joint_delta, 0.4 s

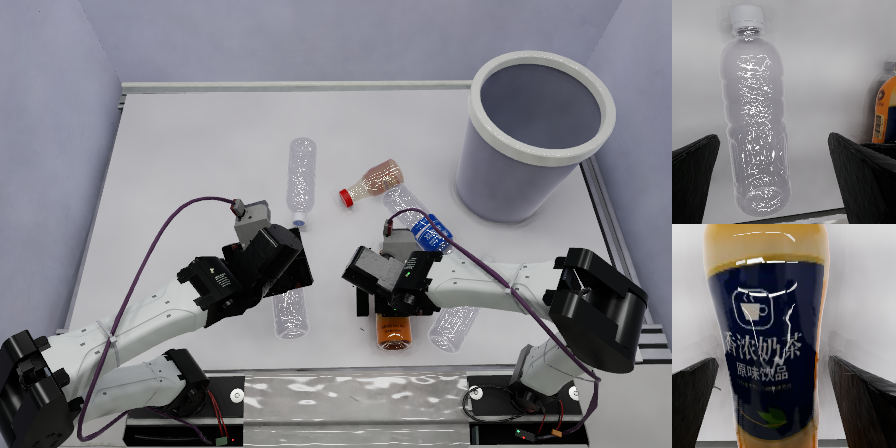R joints 62 89 51 -37 23 59, 169 -68 29, 45 1 -90, 1 -100 -1, 86. L joints -50 60 39 -34 -24 -54, 201 135 109, 66 -15 -74, 10 -95 28, 85. Camera -169 41 945, 49 -1 -87, -1 -100 0

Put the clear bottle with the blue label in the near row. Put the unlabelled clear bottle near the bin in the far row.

R392323498540461268501 L508504503486508486501
